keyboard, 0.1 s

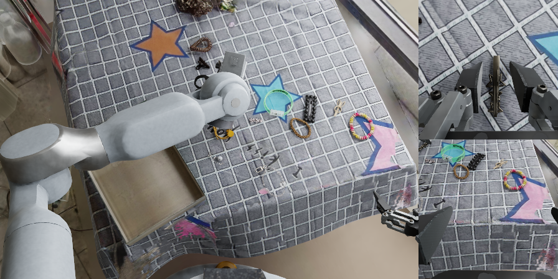R 385 806 185, -20 57 79, 97 0 24, 98. L 65 951 476, 13 86 48, 97 -1 -25, 31. Camera 966, 0 94 34, 100 0 0

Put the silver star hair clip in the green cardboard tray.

L> a1 e1 x31
